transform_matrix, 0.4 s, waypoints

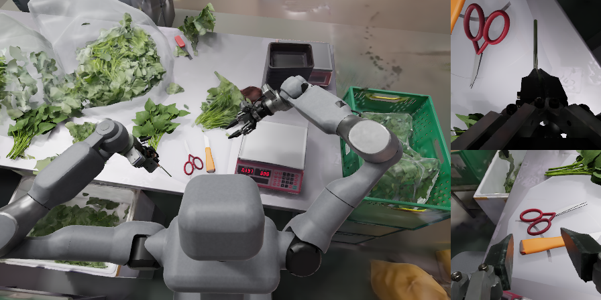R 452 -14 227, -26 77 -58, 97 21 -15, 49. L 334 273 156, 12 -24 -96, -66 70 -26, 3. Camera -86 -6 1095, 47 1 -88, 2 -100 0
right matrix: -0.002 0.966 -0.259 0.452 0.602 0.208 0.771 -0.014 0.798 -0.155 -0.582 0.227; gripper: 0.049
left matrix: -0.740 -0.662 0.121 0.334 -0.669 0.704 -0.240 0.273 0.074 -0.258 -0.963 0.156; gripper: 0.003

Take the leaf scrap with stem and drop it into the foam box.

right matrix: -0.001 0.966 -0.257 0.453 0.603 0.205 0.771 -0.015 0.798 -0.154 -0.583 0.228; gripper: 0.050
left matrix: -0.506 -0.860 -0.058 0.274 -0.859 0.509 -0.052 0.405 0.074 0.023 -0.997 0.112; gripper: 0.000
